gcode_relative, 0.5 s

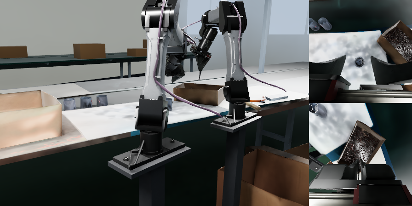R 323 -413 168, 33 30 -89, 75 -65 6, 7. L 324 -155 136, 81 -31 -50, -34 -94 3, 84. Camera -513 713 331, 70 -67 -24, -69 -72 0

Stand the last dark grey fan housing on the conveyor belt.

T1 G91 G1 X0.2 Y-0.4 Z-6.1 A0.0 B0.1 C-0.1 S3.9
T2 G91 G1 X-5.0 Y-3.5 Z-16.9 A-0.1 B-0.4 C-0.6 S84.8
